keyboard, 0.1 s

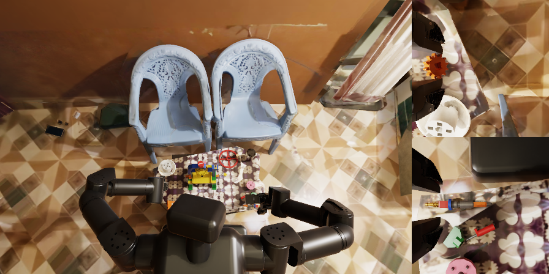R 302 1359 189, -10 100 1, 5 -1 100, 41. L -283 1350 306, -10 97 23, 6 -22 97, 41. Camera 1405, -1 90 43, 100 1 0

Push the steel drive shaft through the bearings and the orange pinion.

R> f5 x1 L> x41
